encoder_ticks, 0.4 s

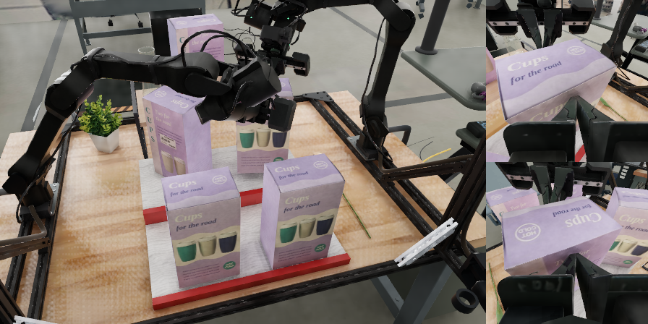R joints -26 89 80 -64 -57 -70, 18 -115 269, -66 54 -52, 63 78 1, 0. L joints -24 129 126 -51 -55 -50, -84 -83 265, 61 -64 -46, -71 -70 3, 0. Camera -753 153 671, 76 -22 -62, -27 -96 1
1748,3062,2954,1322,1401,1250,0,1779,3512,3477,1469,1427,1482,0

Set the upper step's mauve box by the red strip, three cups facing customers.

1769,3055,2944,1346,1392,1274,0,1780,3520,3486,1479,1401,1469,0
